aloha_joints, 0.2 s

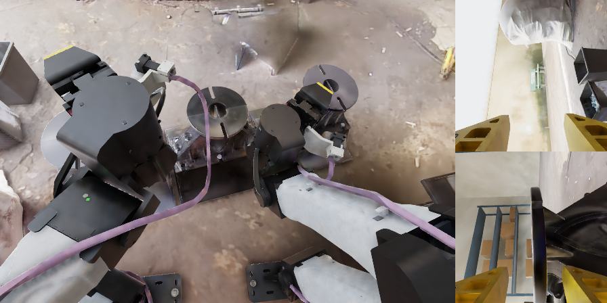R joints 16 80 22 58 67 90, 325 -235 216, 63 -77 0, 0 0 -100, 41. L joints -30 56 38 17 -68 90, 302 170 328, 79 61 -1, -1 1 -100, 42. Camera 58 -3 572, 42 -9 -90, -10 -99 5
[-0.528, 0.979, 0.657, 0.304, -1.184, 1.566, 0.44, 0.272, 1.395, 0.383, 1.011, 1.161, 1.577, 0.44]

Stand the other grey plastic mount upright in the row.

[-0.528, 0.979, 0.657, 0.304, -1.184, 1.566, 0.44, 0.346, 1.330, 0.339, 0.967, 1.215, 1.578, 0.44]
